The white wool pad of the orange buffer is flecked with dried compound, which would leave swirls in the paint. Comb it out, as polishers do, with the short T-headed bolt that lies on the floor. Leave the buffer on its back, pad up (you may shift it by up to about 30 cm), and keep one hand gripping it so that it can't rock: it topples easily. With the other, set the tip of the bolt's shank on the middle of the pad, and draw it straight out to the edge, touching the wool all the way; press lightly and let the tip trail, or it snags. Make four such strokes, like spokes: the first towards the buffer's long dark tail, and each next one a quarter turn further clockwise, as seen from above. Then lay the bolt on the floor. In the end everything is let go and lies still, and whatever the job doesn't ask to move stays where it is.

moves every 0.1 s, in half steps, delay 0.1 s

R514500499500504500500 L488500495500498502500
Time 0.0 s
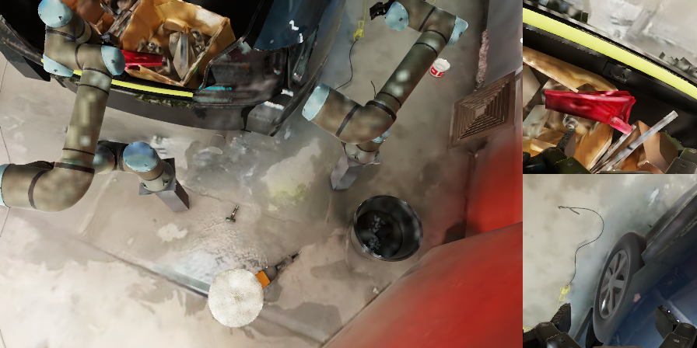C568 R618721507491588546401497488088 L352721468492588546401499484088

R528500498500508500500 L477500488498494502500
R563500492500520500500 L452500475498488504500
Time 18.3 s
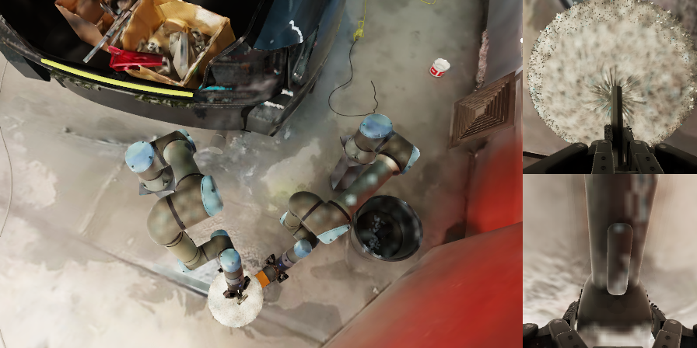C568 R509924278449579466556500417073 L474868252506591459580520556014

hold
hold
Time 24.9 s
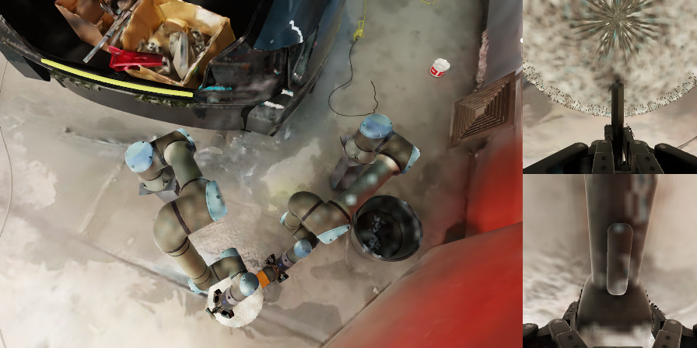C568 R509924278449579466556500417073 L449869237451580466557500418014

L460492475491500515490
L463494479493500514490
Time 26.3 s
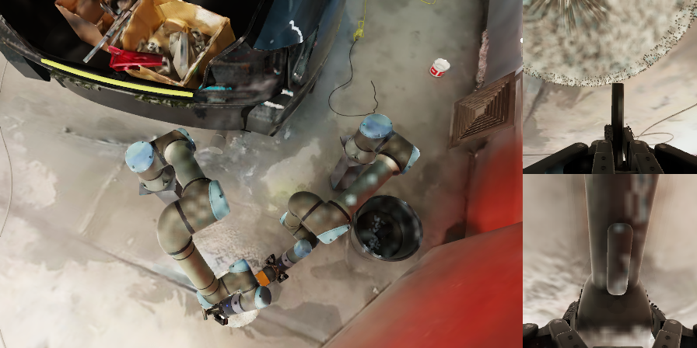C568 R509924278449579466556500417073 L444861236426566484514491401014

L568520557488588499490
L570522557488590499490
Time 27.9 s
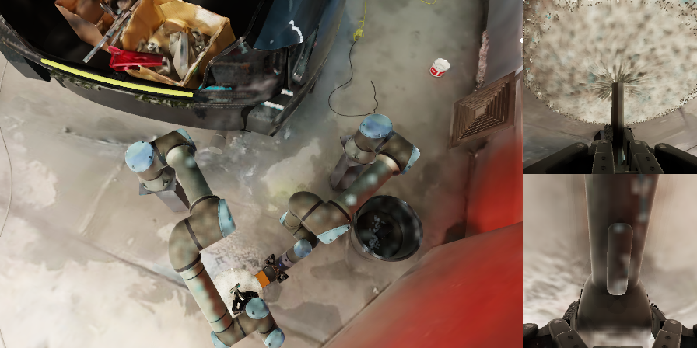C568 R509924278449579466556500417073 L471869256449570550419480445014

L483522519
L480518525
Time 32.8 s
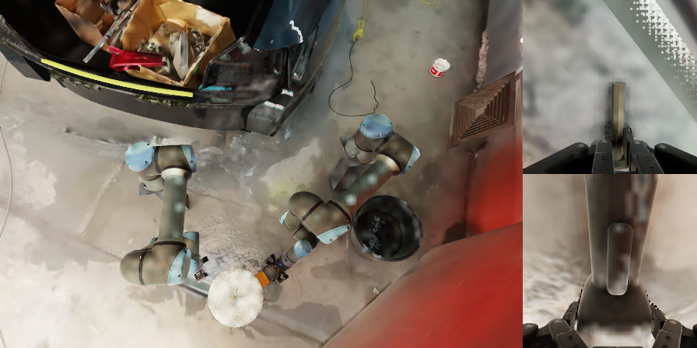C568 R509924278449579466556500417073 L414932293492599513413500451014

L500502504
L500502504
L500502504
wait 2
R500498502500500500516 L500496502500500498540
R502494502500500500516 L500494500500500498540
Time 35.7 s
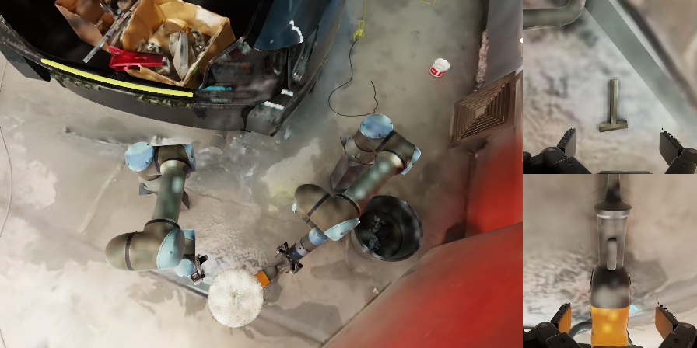C568 R524901288449579465556500417088 L416903290493599513413500451087

hold
hold
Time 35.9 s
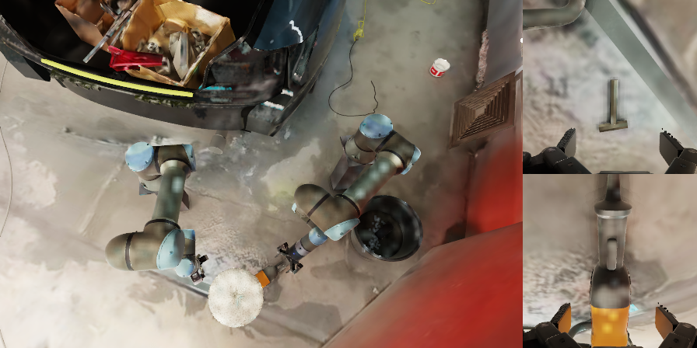C568 R524901288449579465556500417088 L416903290493599513413500451087

hold
hold
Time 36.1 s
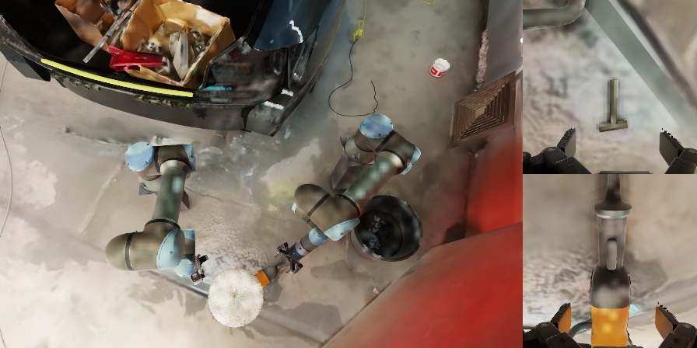C568 R524901288449579465556500417088 L416903290493599513413500451087

hold
hold
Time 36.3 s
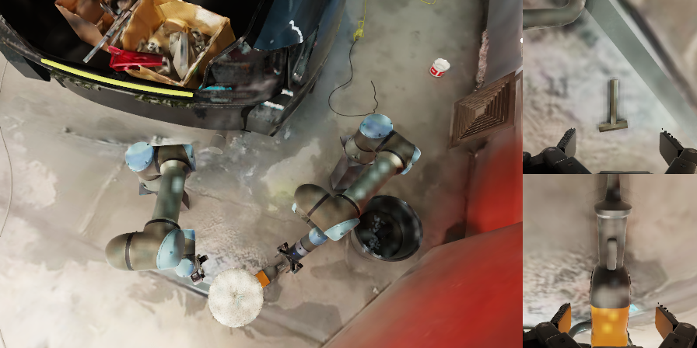C568 R524901288449579465556500417088 L416903290493599513413500451087

done
